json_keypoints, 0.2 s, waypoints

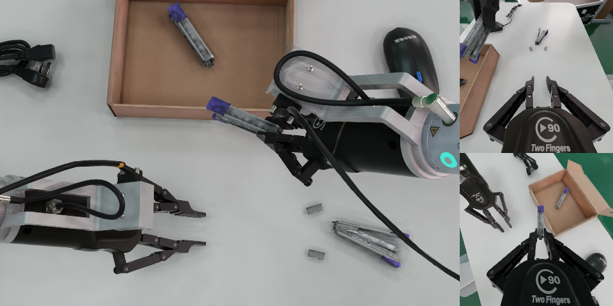R 508 -43 131, 27 53 -81, 87 -50 -4, 16. L 405 48 45, -1 -77 -64, -100 0 1, 32. Camera 299 -2 847, 25 1 -97, 0 -100 -1
{"right": {"points": [476.1, -105.8, 227.4, 492.6, -33.6, 131.3, 524.0, -51.5, 130.0]}, "left": {"points": [406.0, 140.0, 121.8, 379.6, 48.1, 44.9, 431.3, 48.1, 44.5]}}

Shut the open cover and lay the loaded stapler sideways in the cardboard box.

{"right": {"points": [506.1, -85.2, 239.7, 542.9, -24.3, 142.6, 558.3, -36.9, 142.6]}, "left": {"points": [406.1, 139.7, 122.0, 379.6, 47.8, 45.0, 431.2, 47.7, 44.7]}}
